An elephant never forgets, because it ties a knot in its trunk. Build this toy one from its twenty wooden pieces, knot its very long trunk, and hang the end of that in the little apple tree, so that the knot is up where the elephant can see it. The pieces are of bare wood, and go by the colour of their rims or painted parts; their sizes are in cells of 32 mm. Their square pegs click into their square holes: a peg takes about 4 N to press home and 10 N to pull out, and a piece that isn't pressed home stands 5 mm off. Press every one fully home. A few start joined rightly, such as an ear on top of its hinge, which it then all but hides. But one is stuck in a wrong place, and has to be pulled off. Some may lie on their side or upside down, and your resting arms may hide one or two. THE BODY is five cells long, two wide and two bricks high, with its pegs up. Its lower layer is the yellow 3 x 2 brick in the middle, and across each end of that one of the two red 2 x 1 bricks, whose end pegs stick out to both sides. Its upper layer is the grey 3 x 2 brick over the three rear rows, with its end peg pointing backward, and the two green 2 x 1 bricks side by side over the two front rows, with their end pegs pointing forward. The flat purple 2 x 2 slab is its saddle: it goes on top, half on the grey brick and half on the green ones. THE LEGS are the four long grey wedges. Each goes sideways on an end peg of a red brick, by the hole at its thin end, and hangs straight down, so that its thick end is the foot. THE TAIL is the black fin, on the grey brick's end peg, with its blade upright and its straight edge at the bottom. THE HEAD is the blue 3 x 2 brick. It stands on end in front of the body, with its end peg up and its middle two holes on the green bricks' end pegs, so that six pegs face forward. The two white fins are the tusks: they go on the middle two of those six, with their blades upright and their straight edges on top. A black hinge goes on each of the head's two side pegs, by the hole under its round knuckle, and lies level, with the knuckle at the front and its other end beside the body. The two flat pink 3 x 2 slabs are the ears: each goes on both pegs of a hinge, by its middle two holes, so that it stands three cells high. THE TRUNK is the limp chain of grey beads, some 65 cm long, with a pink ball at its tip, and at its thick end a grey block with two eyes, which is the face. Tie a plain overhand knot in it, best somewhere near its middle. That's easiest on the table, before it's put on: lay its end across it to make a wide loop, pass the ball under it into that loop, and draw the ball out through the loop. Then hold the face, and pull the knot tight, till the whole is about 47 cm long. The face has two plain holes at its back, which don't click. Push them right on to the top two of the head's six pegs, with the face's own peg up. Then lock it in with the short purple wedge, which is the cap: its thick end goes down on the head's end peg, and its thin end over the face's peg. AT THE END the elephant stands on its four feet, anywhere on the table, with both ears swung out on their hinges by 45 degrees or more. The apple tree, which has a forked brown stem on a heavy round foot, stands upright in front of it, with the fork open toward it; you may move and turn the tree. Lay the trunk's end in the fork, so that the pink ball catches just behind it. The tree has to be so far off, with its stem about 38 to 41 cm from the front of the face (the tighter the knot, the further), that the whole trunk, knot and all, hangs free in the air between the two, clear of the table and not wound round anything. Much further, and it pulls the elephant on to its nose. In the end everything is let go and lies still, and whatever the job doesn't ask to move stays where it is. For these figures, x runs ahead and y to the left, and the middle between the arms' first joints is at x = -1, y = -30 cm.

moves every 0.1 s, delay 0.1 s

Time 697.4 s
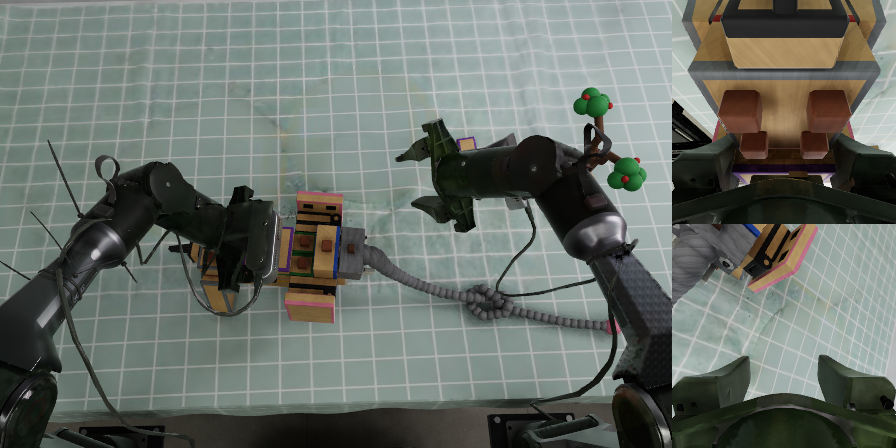C567 R522674342449579535463443574059 L474691318552586497507500600063

R527528523514487480500 L493518494497502505490
R528528522514487480500 L493519494496502505490
R528528521513487480500 L493519494496502505490
R527527520512486479500 L493518494497502505490
